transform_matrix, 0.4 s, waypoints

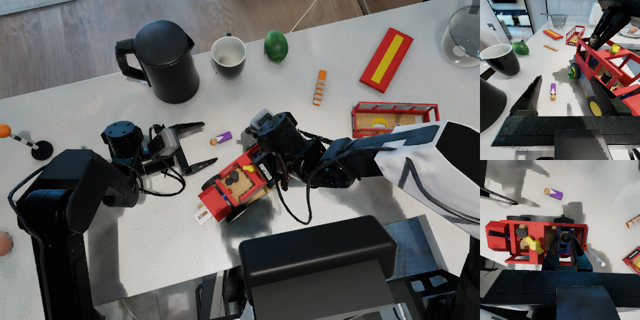R 358 -40 135, 44 25 -86, 48 -88 -1, 17. L 413 83 118, 21 -96 -18, -98 -21 -1, 85. Camera 169 52 816, 26 -5 -96, -18 -98 0
right matrix: 0.761 0.481 0.436 0.358 0.411 -0.877 0.249 -0.040 0.502 -0.010 -0.865 0.135; gripper: 0.017
left matrix: 0.033 -0.977 0.210 0.413 -0.176 -0.213 -0.961 0.083 0.984 -0.006 -0.179 0.118; gripper: 0.085

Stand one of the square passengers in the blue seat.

right matrix: 0.761 0.475 0.441 0.362 0.405 -0.880 0.248 -0.040 0.506 -0.010 -0.862 0.135; gripper: 0.000
left matrix: 0.031 -0.977 0.211 0.414 -0.176 -0.213 -0.961 0.083 0.984 -0.007 -0.178 0.119
